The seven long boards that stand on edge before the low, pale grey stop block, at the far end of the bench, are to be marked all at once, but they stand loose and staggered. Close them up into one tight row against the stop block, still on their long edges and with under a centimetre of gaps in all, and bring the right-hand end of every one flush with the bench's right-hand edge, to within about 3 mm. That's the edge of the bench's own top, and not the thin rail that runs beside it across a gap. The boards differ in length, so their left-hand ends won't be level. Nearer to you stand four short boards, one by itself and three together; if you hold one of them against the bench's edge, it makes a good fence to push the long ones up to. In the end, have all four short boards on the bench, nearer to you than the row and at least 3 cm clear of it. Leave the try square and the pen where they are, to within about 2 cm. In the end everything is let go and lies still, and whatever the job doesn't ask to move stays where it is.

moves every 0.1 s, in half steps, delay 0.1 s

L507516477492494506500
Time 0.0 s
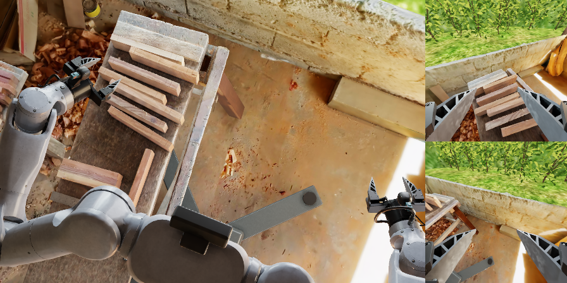C579 R614845294500557582600498501079e588766181 L429844367557557559572501430079e380802252

L515530451484488514500
L522534439483488515500
L524534438483488515500
L522532443484490512500
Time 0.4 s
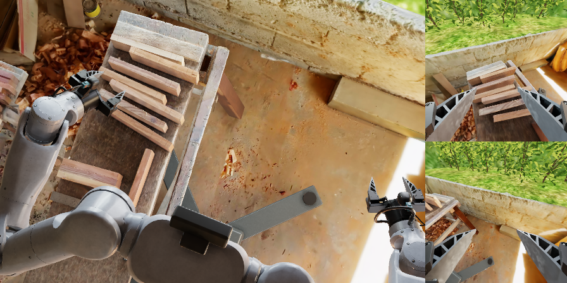C579 R614845294500557582600498501079e588766181 L432851356543570556578501438079e381802246

L522532443483490510500
L522536442482488513500
L525532444483490510500e502496490
L526530446482490508500e500498496
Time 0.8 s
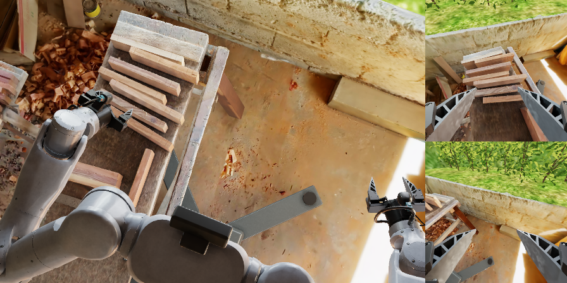C579 R614845294500557582600498501079e588766181 L435857346533579551583501444079e383804243

L521536440479488512500
L523530445483490510500
L525530444480490509500e471464533
L522536437476490511500e473470541
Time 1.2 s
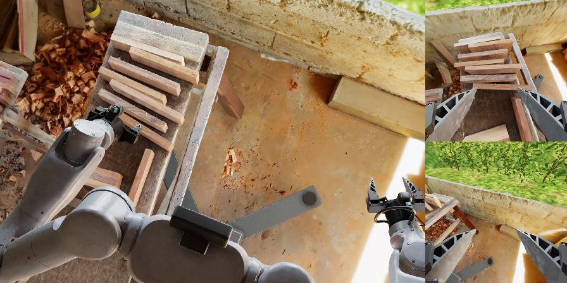C579 R614845294500557582600498501079e588766181 L439864335522588542588500453079e382802244

L520534442481494511500
L521532446482492508500
L524528452481490507500e497510532
L521522459485492505500e492498541
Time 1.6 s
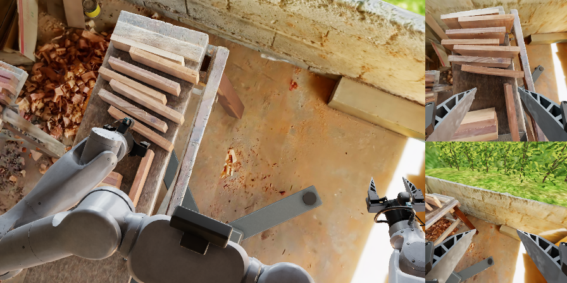C579 R614845294500557582600498501079e588766181 L442872322511596527592500461079e380801250

L514518469489496505500
L512516473491496504500
L510512480493496503500e485480544
L510510484492496502500e481468555
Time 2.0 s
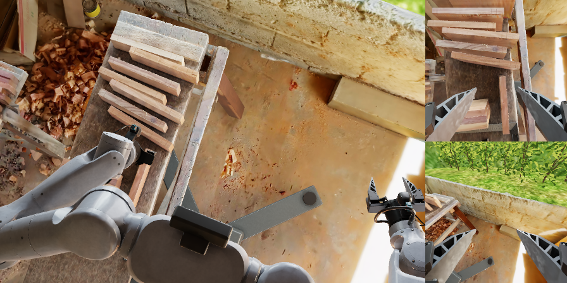C579 R614845294500557582600498501079e588766181 L445876316508597521594499466079e378801256

L500508487495500504500
L502506490497500503500
L504506489496498502500e491476537
L506504493496498500500e489470543
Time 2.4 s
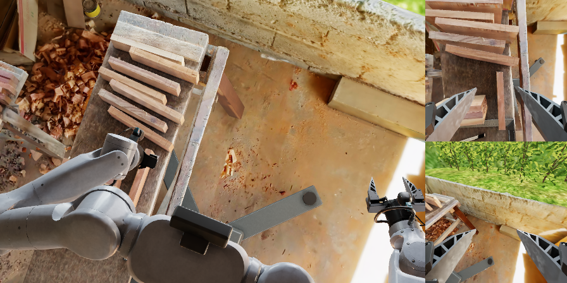C579 R614845294500557582600498501079e588766181 L446877314506598518594500467079e377798262

L500506491
L501506493496498502500
L502504495
Le497488517
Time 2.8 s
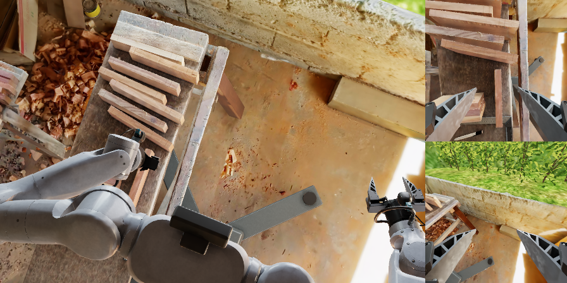C579 R614845294500557582600498501079e588766181 L446878312505599514595500468079e376795268

Le496488515
hold
hold
hold
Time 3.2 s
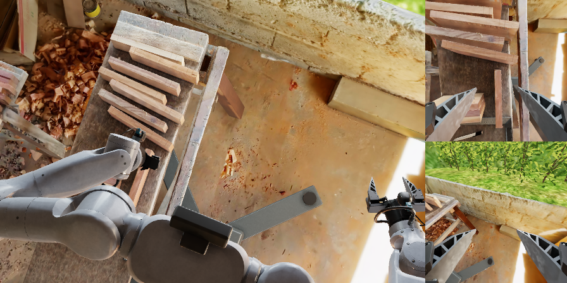C579 R614845294500557582600498501079e588766181 L446878312505599515595500468079e375793269

L494520477500500500461
L490540454500500500461
L492536455497498499475
L493540461498498501493
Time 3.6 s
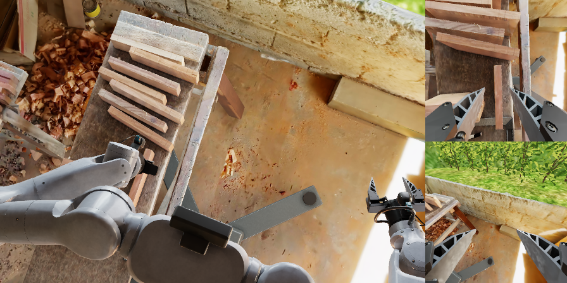C579 R614845294500557582600498501079e588766181 L445883307505599516595500468045e375794266

L492552464
L493552461
L497546479
L499544494
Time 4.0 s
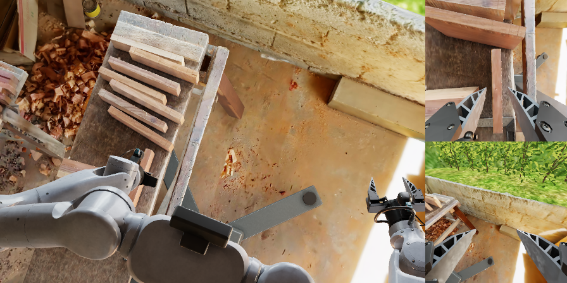C579 R614845294500557582600498501079e588766181 L444893300504599515595501468041e376796262

L501538502
L501520502
L502516504
L503518505
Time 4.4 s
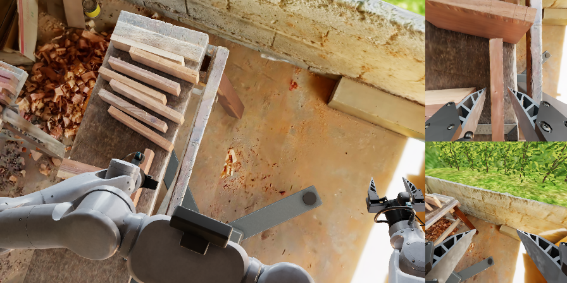C579 R614845294500557582600498501079e588766181 L443899300504599515595501468041e377799261

L502518504
L503510503
L503502501499500498460
L502500504499500498460
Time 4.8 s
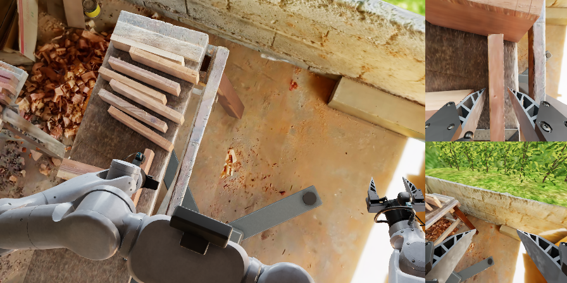C579 R614845294500557582600498501079e588766181 L444902300505599515595500468026e378801261

L498500505500500500475
L499498503501500502482
L499498503501500502481
L503500501502500499481
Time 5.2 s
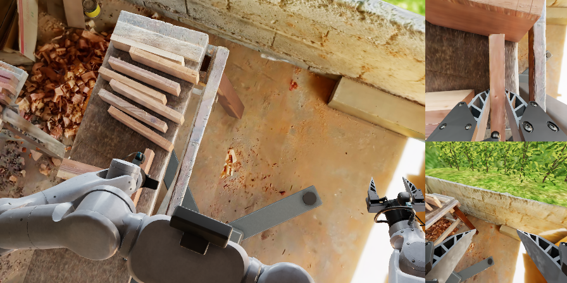C579 R614845294500557582600498501079e588766181 L443902300504599515595500468020e378801261

L501486502
L500474500
L499480503
L499492503
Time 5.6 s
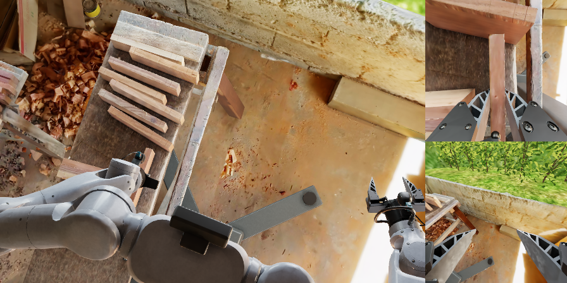C579 R614845294500557582600498501079e588766181 L444899300505599515595500469020e377799261

L498498501
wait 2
L495500509499488498490
L493500519497478495490
L488500527499470494490
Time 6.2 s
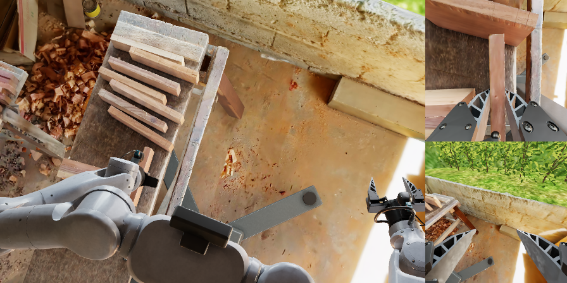C579 R614845294500557582600498501079e588766181 L444898301506599514596498474020e377799261

L486502533499464494490
L486502531498460492490
L485500535500460491490
L485502534503462492490
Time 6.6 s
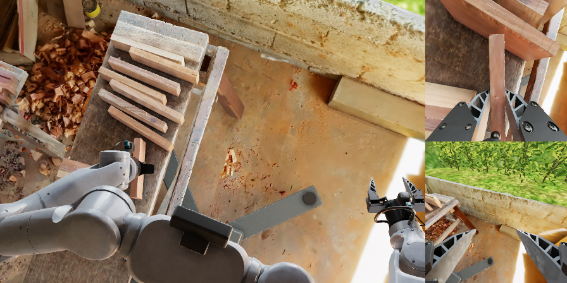C579 R614845294500557582600498501079e588766181 L441898307508599515600492500020e379801256

L485502534503462492490
L487502530500460491490
L486500533503460492490
L487500535505462491490
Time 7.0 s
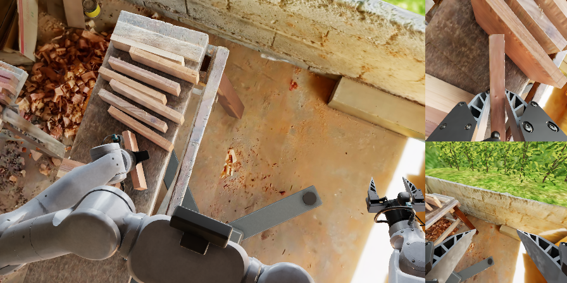C579 R614845294500557582600498501079e588766181 L439899314509598519595486528020e381805251

L487500535505462491490
L485500535505460491490
L487500535505460491490
L487500535506462493490
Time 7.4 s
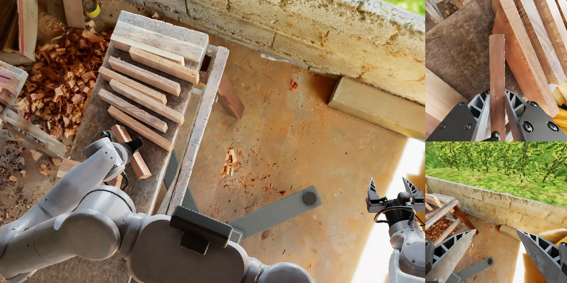C579 R614845294500557582600498501079e588766181 L436899320509597524582479553020e385809246

L489500534506462493490
L489500534506462493490
L490500535508460494490
L493500538508466494490e537536490
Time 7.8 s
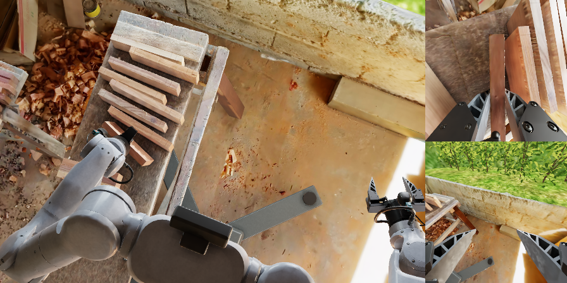C579 R614845294500557582600498501079e588766181 L433899327505595530563473573020e391815243

L497500537506472495490
L504500542503482497490
L513500547501494497490
L521500559502492499490
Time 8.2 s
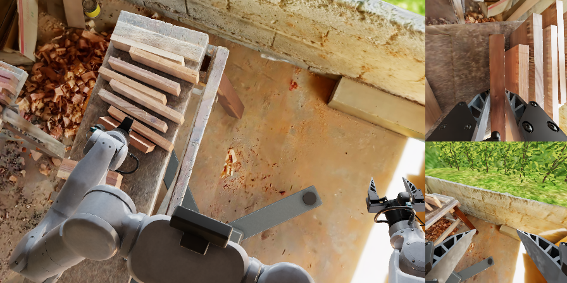C579 R614845294500557582600498501079e588766181 L433899335502594534550470581020e397821244

L526498565502488499490
L532496569502486499490
L533494571502486499490
L534494573504486498490
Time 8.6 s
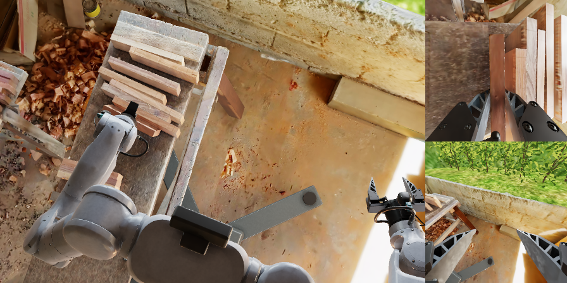C579 R614845294500557582600498501079e588766181 L437900346499594533542471586020e402828255

L534494573504486498490
L533494571504486498490
L534494573504486498490
L527492558504492498490
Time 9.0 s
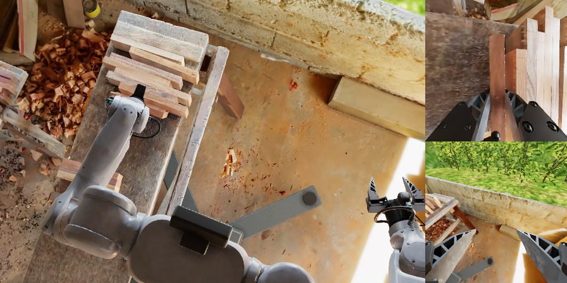C579 R614845294500557582600498501079e588766181 L442900360494594533532471590020e411834267

L520492544
L512494532
L512492532
L512492532
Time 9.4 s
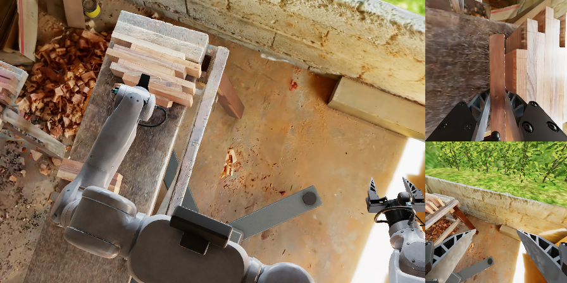C579 R614845294500557582600498501079e588766181 L445900366494594533531471591020e414835273

L512490532e503496530
L496486506502506499490e477488506
L481480482502514499490
L457474483499526503490
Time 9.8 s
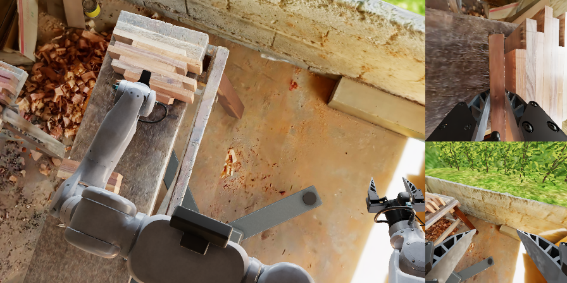C579 R614845294500557582600498501079e588766181 L445899367496594533533470590020e412833275

L438478489495534504490
L428474507496534506490
L429476513494536507490
L431476523494536507490
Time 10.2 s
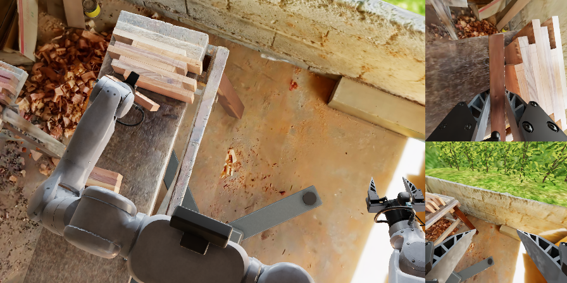C579 R614845294500557582600498501079e588766181 L434894365503596529555474579020e401827275

L432476529495534509490
L438476537497534508490e460450543
L443478544496536506490e469452547
L444484546497536508490
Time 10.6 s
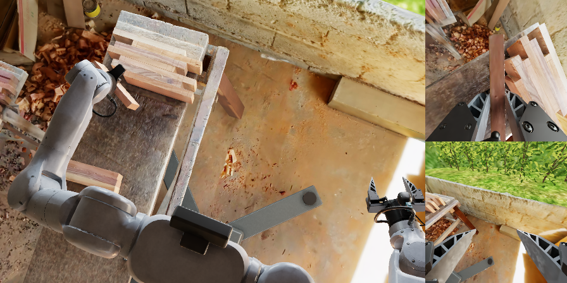C579 R614845294500557582600498501079e588766181 L422890371506597524576480562020e393818281

L450486549497534508490
L459490550497534508490
L466490555499534507490
L475494556499536507490e512466565
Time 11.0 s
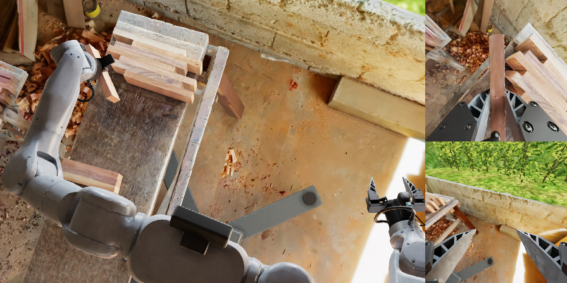C579 R614845294500557582600498501079e588766181 L413888380507598520591486539020e392812292

L480494558499536507490e509448571
L477492555498536510490
L478492552498534510490
L476490548501536511490
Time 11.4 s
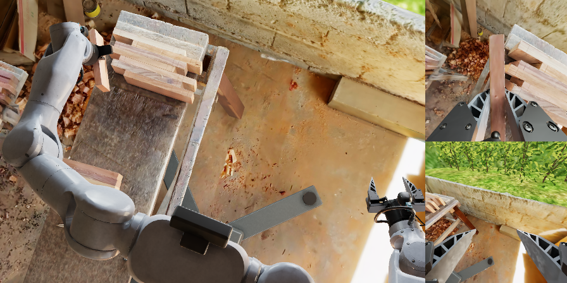C579 R614845294500557582600498501079e588766181 L411889391508598516599490510020e396801307

L478490548501538513490
L487490543501536513490
L502492539502536510490
L513494529503530505490
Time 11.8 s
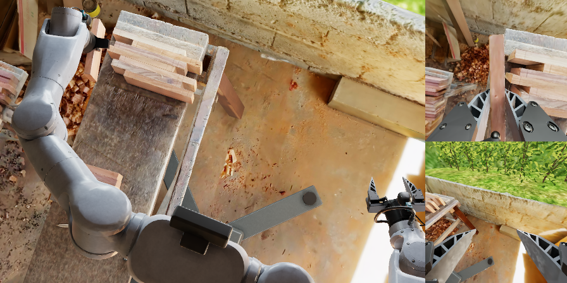C579 R614845294500557582600498501079e588766181 L408888398505599515599497485020e402794317

L518496520503524505490
L539496504502514504490
L559498488
L570500479
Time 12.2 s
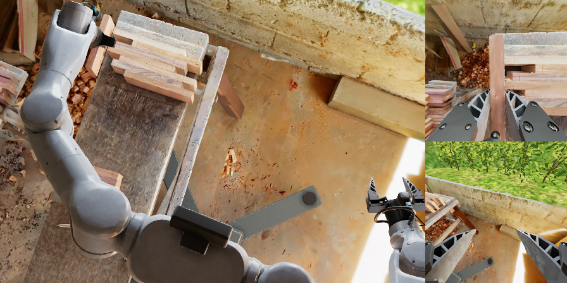C579 R614845294500557582600498501079e588766181 L413887401503599516596501472020e405792320

L574500475e489498494
L575500476e496494500
L566500481
L553498486
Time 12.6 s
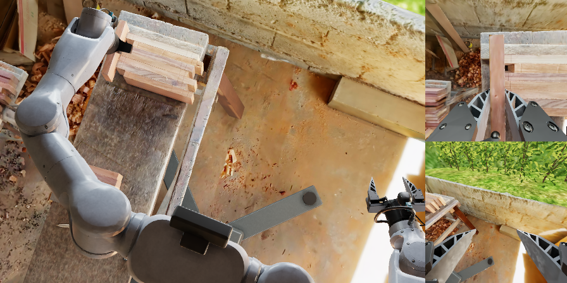C579 R614845294500557582600498501079e588766181 L426887396503599516596502472020e402792318

L547498487
L522480494
L497464503
L496446506e485452507
